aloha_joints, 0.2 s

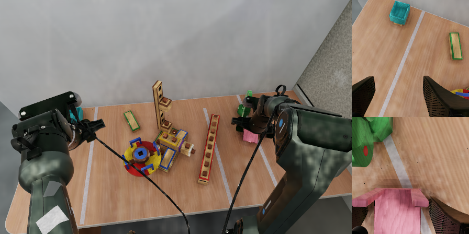R joints -22 108 -57 -3 30 3, 345 -286 16, 24 -9 -97, -36 -93 0, 74. L joints 22 67 -51 0 48 -1, 265 268 200, 48 21 -85, 40 -92 0, 58. Camera -31 33 657, 59 -6 -80, -10 -100 0
[0.376, 1.170, -0.885, -0.005, 0.834, -0.011, 0.58, -0.380, 1.884, -1.001, -0.051, 0.531, 0.047, 0.74]

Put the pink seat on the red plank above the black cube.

[0.376, 1.170, -0.885, -0.005, 0.834, -0.011, 0.60, -0.373, 1.892, -1.000, -0.071, 0.520, 0.069, 0.34]
